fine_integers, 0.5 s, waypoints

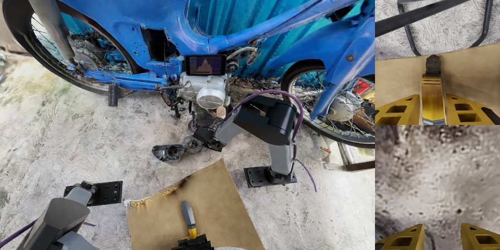R 206 -167 29, 29 -15 -94, -43 -90 1, 28. L -157 -2 283, 20 -10 -97, -9 99 -13, 19. Camera -31 29 810, 41 -9 -91, -10 -99 5
20570,-16692,2891,29395,-6634,4988,2845,-15749,-192,28299,-1578,29348,-1719,1908

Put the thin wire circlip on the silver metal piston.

15901,-15926,4107,30571,-4262,2957,2812,-15838,-387,27901,-1874,29423,-1687,0
